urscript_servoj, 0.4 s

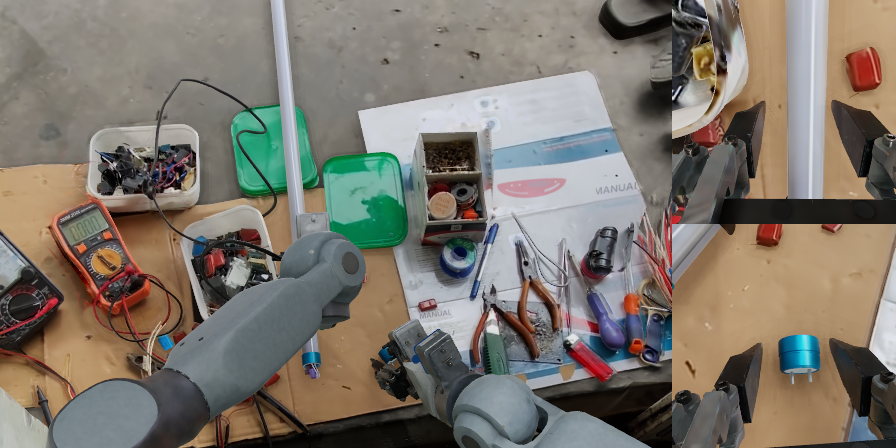R joints -36 53 -30 87 57 -30 18, 545 -110 22, 59 27 -76, 44 -90 2, 48. L joints -6 -88 71 -43 -133 36 -52, 620 1 33, 23 7 -97, -7 -99 -9, 46. Camera 101 40 1304, 46 -8 -89, -16 -99 0
servoj([-0.6315, 0.9198, -0.5201, 1.5206, 0.9894, -0.5180, 0.3196]) # right
rq_move(135) # right
servoj([-0.0990, -1.5371, 1.2403, -0.7565, -2.3293, 0.6234, -0.9126]) # left
rq_move(140) # left

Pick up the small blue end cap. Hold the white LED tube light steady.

rq_move(146) # right
servoj([-0.0990, -1.5411, 1.2412, -0.7529, -2.3291, 0.6245, -0.9105]) # left
rq_move(153) # left
